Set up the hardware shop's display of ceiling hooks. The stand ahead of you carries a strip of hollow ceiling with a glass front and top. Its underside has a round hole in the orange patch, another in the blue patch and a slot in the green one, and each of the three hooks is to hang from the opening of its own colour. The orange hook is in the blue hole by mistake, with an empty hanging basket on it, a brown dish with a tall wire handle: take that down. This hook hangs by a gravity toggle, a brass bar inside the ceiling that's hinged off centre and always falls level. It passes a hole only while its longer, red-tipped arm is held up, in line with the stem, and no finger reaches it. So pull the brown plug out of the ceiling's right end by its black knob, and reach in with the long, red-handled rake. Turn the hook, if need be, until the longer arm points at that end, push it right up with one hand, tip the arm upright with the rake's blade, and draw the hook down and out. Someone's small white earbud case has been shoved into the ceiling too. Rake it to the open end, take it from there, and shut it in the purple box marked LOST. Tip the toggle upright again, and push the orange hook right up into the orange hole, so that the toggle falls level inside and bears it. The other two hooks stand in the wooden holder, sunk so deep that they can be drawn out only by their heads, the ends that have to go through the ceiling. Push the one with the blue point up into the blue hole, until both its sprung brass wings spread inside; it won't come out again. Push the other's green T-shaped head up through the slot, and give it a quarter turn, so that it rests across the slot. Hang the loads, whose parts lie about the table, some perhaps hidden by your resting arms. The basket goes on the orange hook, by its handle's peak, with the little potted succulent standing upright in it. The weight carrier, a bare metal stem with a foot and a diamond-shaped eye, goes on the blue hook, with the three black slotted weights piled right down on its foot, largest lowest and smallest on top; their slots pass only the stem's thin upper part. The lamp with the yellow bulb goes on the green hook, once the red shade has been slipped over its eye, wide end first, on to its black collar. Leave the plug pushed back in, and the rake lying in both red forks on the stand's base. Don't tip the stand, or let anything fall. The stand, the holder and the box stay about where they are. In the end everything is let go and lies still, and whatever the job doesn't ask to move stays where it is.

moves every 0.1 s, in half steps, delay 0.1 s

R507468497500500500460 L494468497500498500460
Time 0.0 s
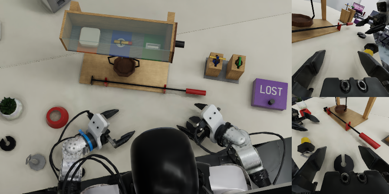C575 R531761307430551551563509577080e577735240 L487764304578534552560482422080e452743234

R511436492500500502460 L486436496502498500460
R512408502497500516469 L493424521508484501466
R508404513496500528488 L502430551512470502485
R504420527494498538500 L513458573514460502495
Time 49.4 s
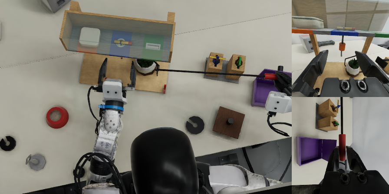C575 R590730328470553580498416555015e592707250 L484731339510498600600502490066e468750253

R567430511501508506490 L502506498
R555434511503508509490 L502504498
R545442507503506509490 L502504498
R539452506503506509490 L502504498
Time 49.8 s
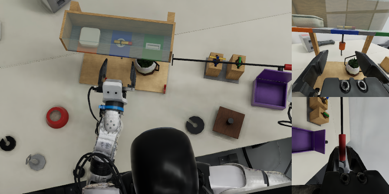C575 R599720330470552580501416555015e592703257 L484731339510499600600502490066e468750253

R530470501501506506490 L502504498
R524480500499506506490 L502504498
R518478501499504504490 L502504498
R517472505501504504490 L502504498
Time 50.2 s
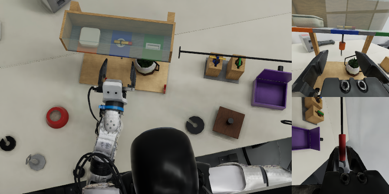C575 R602714332469550581504416554015e592702263 L484731339510499600600502490066e468750253

R516480503 L502504498
R516484501500506502490 L502504498
R514484500 L502504498
R514478502502504502490
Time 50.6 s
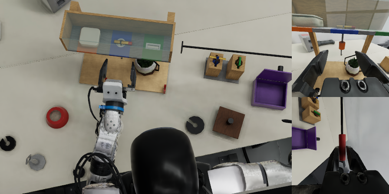C575 R603711333469550581505416554015e591701267 L484732339510499600600502490066e468751253

R512480502
R514494498
R513508494494504499490
R509500495
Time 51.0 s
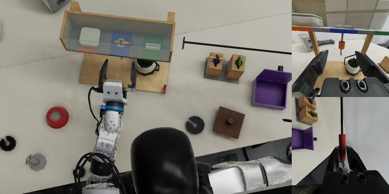C575 R604708333468548582506415552015e590701270 L484732338510499600599502490066e468751252

R509504495
R507500497
R506496499
R507498497
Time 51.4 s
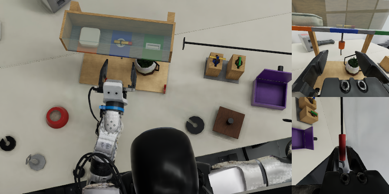C575 R604709333468549581506415553015e590701271 L484732338510499600599502490066e468751252

R507498497
R507498497
R504492499
R504492499
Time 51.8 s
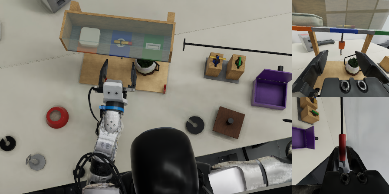C575 R604710333468550581506416554015e590701270 L484732338510499600599502490066e468751252

R506492499
R504488501
R506492499
R507498497
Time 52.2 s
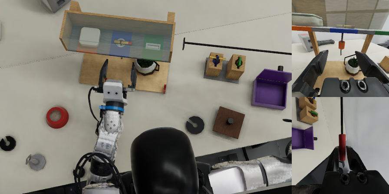C575 R604709333468549581506416553015e590701270 L484732338510499600599502490066e468751252

R504492501
R504492499
R504492499 L504496501502502500500e493498503
R506492499 L514486502506506501500e476494510
R504488501 L528474500512510500500e454486519
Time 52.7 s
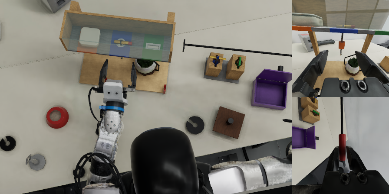C575 R604710333468550581505416554015e590701270 L484732338510499599599502490066e467750253

R506492499 L533474499511512498500e437474526
R507498497 L527488498505510495500e428466529
R504490501 L508506499497504493500e428458529
R504490501 L488522500491496492500e435454524
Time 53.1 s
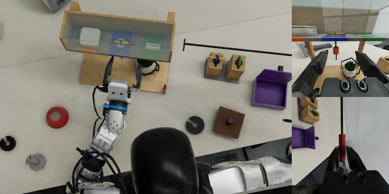C575 R604710333469550581506416554015e590701270 L488728338516493599599505485066e457746257

R504490501 L471528501487490494500e448458518
R506492501 L471522503489490494500e468472511
R506492501 L479510505495492495500e487486506
R507496497 L487498506499494496500
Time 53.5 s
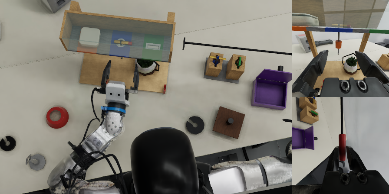C575 R604709333468548582506415553015e590701271 L486732338513500599599502487066e448740259

R507504495 L489494506
R505502497 L489492508
R502496498 L489492506
R502496498 L489492506
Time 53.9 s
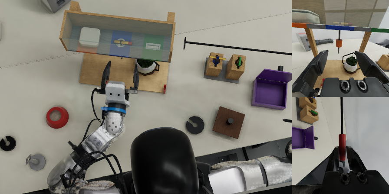C575 R605709333469549581506416554015e590701271 L486733338512500599599501488066e448739260

R502494500 L489492506
R502492500 L489492506
R504492501 L489492506
R504492499 L489492506
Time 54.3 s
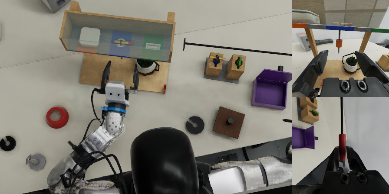C575 R604710333469550581506416554015e590701270 L486733338512500599599501488066e448739260

R504494499 L493494505
R507502497 L495496503
R504496499
R504496499
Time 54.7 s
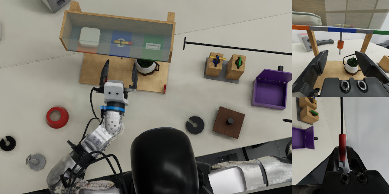C575 R604709333468548582506415553015e590701271 L485732338511500599599501489066e448739260

R507504495
R505502497
hold
R502496498
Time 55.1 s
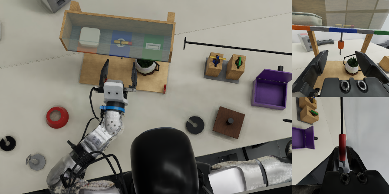C575 R605709333469550581506416554015e590701271 L484732338510500599599501490066e448739260

R502492500
R504492501
R504492501
R504496499
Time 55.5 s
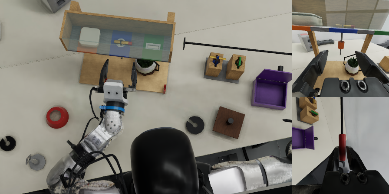C575 R604709333468548582506415553015e590701271 L484732338510499599599501490066e448739260

R507504495
R504500499
R502492500
R505500497
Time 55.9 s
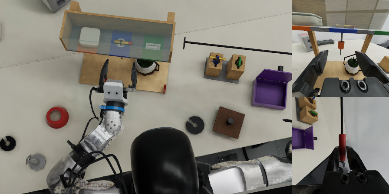C575 R604709333468549581506415553015e590701271 L484732338510499599599501490066e448739260

R504498499
R502490500
R504494501
R476496500498504498490 L503502521500502500468
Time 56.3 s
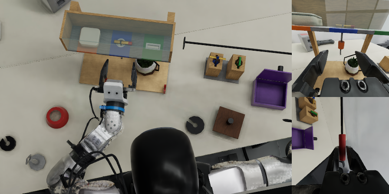C575 R604709333468549581506416553015e590700269 L484732338510499599599501490066e448739260

R444488507501502494490 L504502541500502500468
R435472514507496497490 L503504535500502500481
R419428536526494500490 L503508533
R434450522515500496490 L503506535
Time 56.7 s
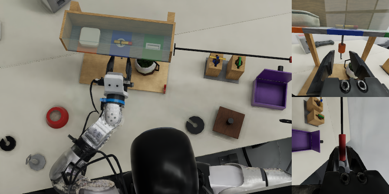C575 R598711333471554579503418557015e592697259 L485732344511499599599501489034e450739264

R439472513505502493490 L504504535
R443468513507502493490 L501506520
R454478509505504493490 L501504508
R461482506505504495490
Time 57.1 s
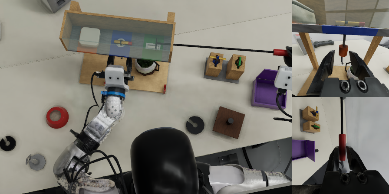C575 R586707335472553580499417555015e592697256 L485733349511500599599502489034e452739267

R471484505505504495490 L504496501
R489486504504504499490 L504496501
R495490505502506498490 L504496501
R495490505502506498490 L504496501
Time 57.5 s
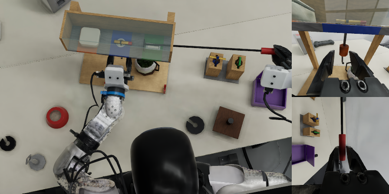C575 R579706336473554580497417555015e592697255 L485733349511500599599502489034e452739267

R491490505503504496490 L504496501
R493490503503504496490 L504496501
R495490503503504496490 L502496500
R495490505503504496490
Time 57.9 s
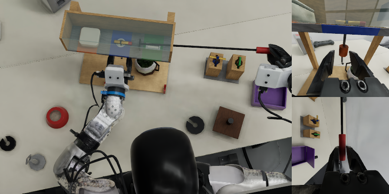C575 R576706336474555580496417556015e592696256 L485733349511500599599501489034e452739267

R497490506502504498490
R503490505504506499490 L504498499
R508490503504506501490
R512490502504504501490
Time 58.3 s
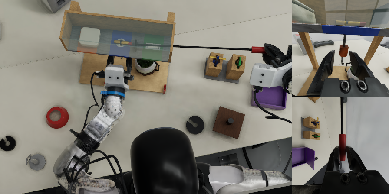C575 R573706336474555579494417556015e592696256 L485733349511500599599501489034e452739267

R514490502
R514490502
R516492503504506501490
R516492503504506501490
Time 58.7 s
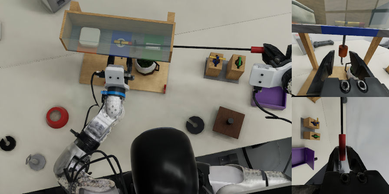C575 R573706336474555579494417555015e592696256 L485733349511499599599501489034e452739267

R516492503502506500490
R514492502
R514492502
R514492502
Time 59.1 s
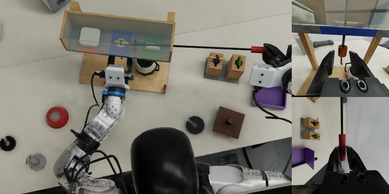C575 R573706336474555580495417556015e592696256 L485733349511499599599501489034e452739267

R512490502
R514492502
R514490502 L500500500500500500466
R512492502 L500500500500500500466
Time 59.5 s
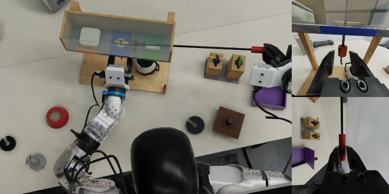C575 R573706336475555580495417556015e592696256 L485733349511499599599501489027e452739267

R512492502 L500500500500500500480
R514490502 L500500500500500500482
R514490502 L500500500500500500482
R512492502 L500500500500500500482
R512490502
R512490502
R512490502
R512492502
R512492502
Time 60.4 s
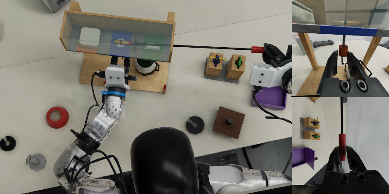C575 R573706336475555580495417556015e592696256 L485733349511500599599501489018e452739267

R512494502
R512494502
R512494502
R512494502
R512494502
R508496501
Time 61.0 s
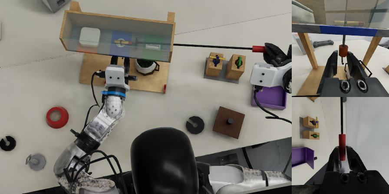C575 R574706336475555580495417555015e592696256 L485733349511500599599501489018e452739267

R506498501
R504498501
R504498499
hold
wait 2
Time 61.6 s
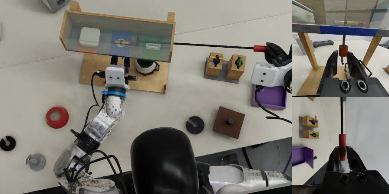C575 R575705336476554580495417555015e592696256 L485733349511500599599501489018e452739267

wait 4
L500490500
L500480500
L498472500500498502490
L496470501
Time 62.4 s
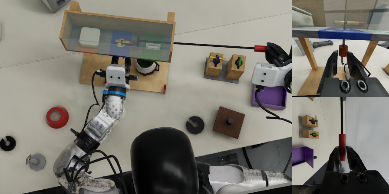C575 R575705336476554581496416555015e592696256 L486731349512500599599502488018e452738268

L496470499
L496470499
L496480501
L496490501
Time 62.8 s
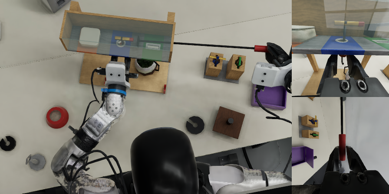C575 R575705336476554581496416555015e592696256 L486726348511500599599502489018e451736269

L494496501
L494496501
L494496501
L494496501
L494498501
L494498501
L494496501
L494498501
L494498501
L494498501
L494496501
R492502501 L494498501
R484506501 L496498501
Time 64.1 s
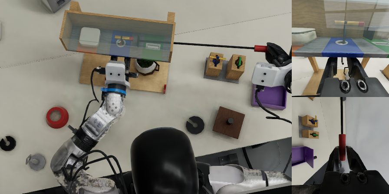C575 R575705336476554581496417555015e592696256 L486726348511500599599502489018e451736270

R475506502 L496498501
R473506504 L496498501
R473504504 L496498501
R475502504 L496498501
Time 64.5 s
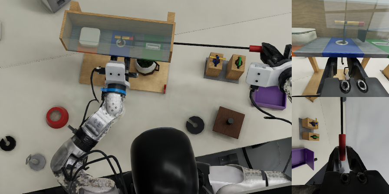C575 R572706337477554581495416555015e592695256 L486726348511500599599502489018e451736270

R482502501
R486494500501498504490
R490484500501498506490
R488480502503500509490
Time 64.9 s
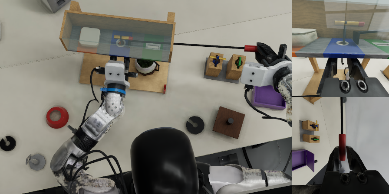C575 R569706337476554581495416555015e592695257 L486726349511500599599502489018e451736270

R485482504501500508490
R488488502501500506490
R488492500
R494496499
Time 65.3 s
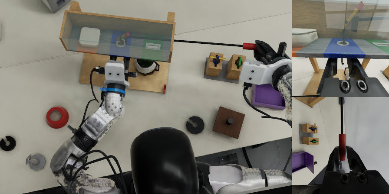C575 R568704337475553581498416555015e592694258 L485726349511500599599502489018e451736269

R494496501
R496496501
R496496501
R496496501
R496496501
R496496501
R496496501
R498496500
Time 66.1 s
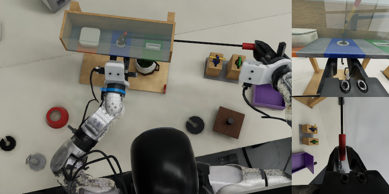C575 R567703337475553581498416554015e592694258 L485726349511500599599502489018e451736269

R498498500
hold
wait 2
L500508502
L497516504
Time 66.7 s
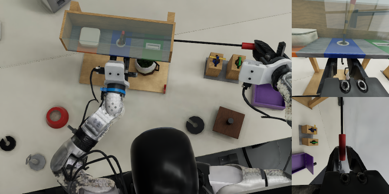C575 R567703337474553581498416554015e592694258 L485726349511500599599502489018e451736269

L497524504
L500528502
L502530500
L502532500
